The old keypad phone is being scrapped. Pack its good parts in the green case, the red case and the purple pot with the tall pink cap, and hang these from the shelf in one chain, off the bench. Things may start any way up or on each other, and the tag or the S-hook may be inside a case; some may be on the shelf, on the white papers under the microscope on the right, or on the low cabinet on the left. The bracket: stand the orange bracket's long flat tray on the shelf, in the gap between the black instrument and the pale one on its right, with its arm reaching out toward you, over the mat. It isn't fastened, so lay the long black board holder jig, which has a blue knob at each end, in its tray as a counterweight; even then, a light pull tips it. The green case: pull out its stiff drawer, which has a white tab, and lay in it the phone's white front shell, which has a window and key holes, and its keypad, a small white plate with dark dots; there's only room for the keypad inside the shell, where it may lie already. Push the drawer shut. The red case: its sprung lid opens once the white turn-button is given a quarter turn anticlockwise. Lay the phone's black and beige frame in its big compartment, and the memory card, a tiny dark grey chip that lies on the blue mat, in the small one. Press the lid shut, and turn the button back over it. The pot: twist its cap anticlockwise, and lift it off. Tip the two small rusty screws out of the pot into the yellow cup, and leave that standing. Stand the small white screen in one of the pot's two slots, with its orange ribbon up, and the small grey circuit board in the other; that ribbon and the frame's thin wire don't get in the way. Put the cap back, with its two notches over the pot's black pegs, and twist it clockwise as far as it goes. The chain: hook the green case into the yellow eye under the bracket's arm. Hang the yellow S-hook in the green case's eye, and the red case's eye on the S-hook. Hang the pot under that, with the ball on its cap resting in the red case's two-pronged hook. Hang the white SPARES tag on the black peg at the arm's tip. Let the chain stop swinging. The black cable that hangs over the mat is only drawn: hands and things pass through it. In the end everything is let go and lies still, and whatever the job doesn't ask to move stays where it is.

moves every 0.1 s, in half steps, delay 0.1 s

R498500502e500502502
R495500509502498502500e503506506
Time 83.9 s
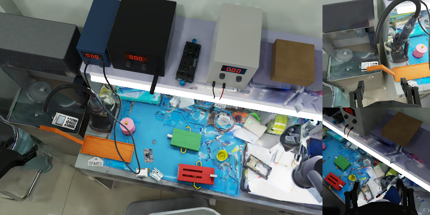C568 R614665295461558572588502547072e628672183 L398702301522559577596501471073e409704189

R488500519507498505500e503514514
R480498528509496509500e506522520
R473496535509494511500e509526529
R466492543511492511500e511530537
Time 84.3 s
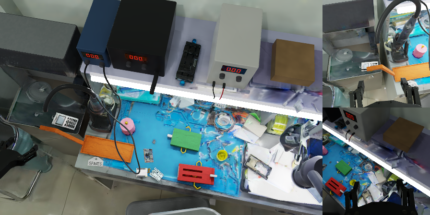C568 R612665299457553573588504548072e628675186 L398702301522559577596501471073e409704189

R460488550513492513500e512534543
R451484557515492515500e511536549
R443480559516490517500e511534557
R433476560516488517500e512532563
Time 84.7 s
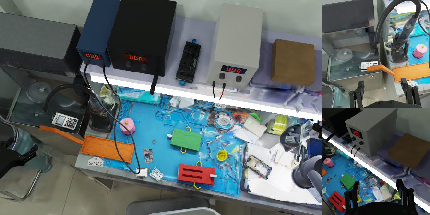C568 R603663310449541576585508553072e631682195 L398702301522559577596501471073e409704189

R429470561515490515500e512526569
R423466559513490513500e513520573
R417462556511488511500e511514579
R413460554511488511500e511506581
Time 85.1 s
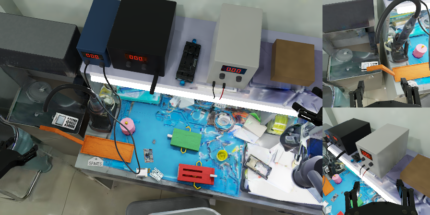C568 R589657322441528575580512559072e633686209 L398702301522559577596501471073e409704189

R412460550509490509500e509498577
R416464544507492505500e509490577
R417466538504494502500e509482574
R423472533e508474570
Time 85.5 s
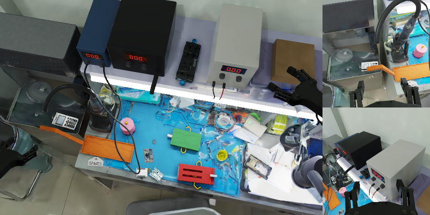C568 R573650333435521573576514563072e635686224 L398702301522559577596501471073e409704189

R429476531502498496500e508466564
R438484528499502492500e509462557
R452490522497506490500e509458549
R464494521497508490500e508456541
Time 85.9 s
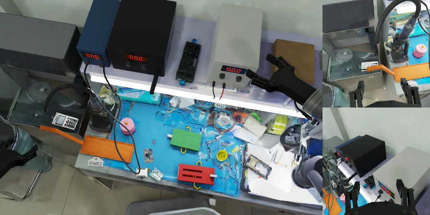C568 R560647339437524574577512562072e637679236 L398702301522559577596501471073e409704189

R476500520495510488500e507454533
R488506519495512486500e506454526
R500508518495514486500e506456520
R511510515495516486500e507458511
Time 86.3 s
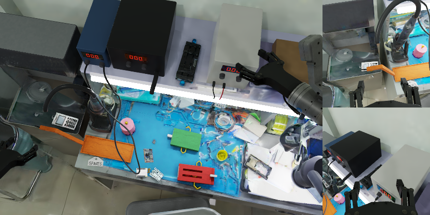C568 R556649344446532578583509555072e638671242 L398702301522559577596501471073e409704189

R519510514495518486500e507462505
R525512512495516488500e506466501
R527510510495516488500e506470497
R531512507495516490500e504474498
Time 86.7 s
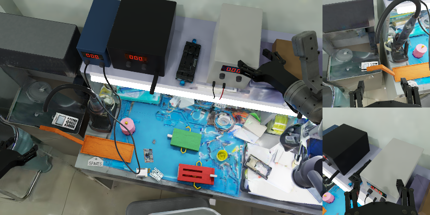C568 R560653347459540582590504543072e639664244 L398702301522559577596501471073e409704189

R529506505497514492500e504480496
R524508504497510494500e504484496
R518504502498508496500e502488496
R512502501498506496500e502492498
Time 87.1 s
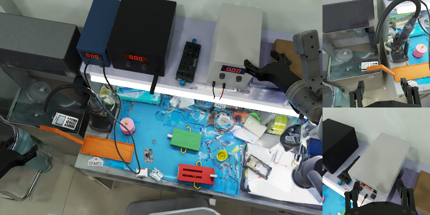C568 R566655348468544584594500535072e640660243 L398702301522559577596501471073e409704189

R504498500e500496498
hold
hold
hold
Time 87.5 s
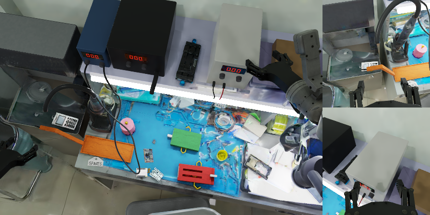C568 R566655348471545584594499533072e639660245 L398702301522559577596501471073e409704188

hold
R483496508498498502500 L494520505503504514500
R463492517494498505500 L491538509507510528500
R434486528491496509500 L493556511510516541500e516492458
R419480536491496511500 L491560513515520553500e521490448
R411478540491498509500 L501556506515522555461
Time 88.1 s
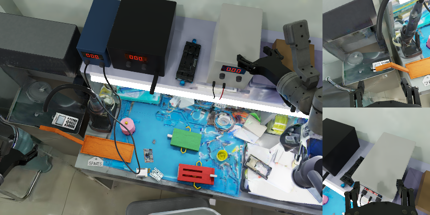C568 R559654352469549581594504534072e633663257 L395708304514557581589528465073e412704184

R413480540493500507500e444470586 L505546506519524554461
R414484544496506504500e444458573 L509534505521524554474
R424490549498512500500 L510530503521522552492
R424500549498514500500 L512524503521524550500
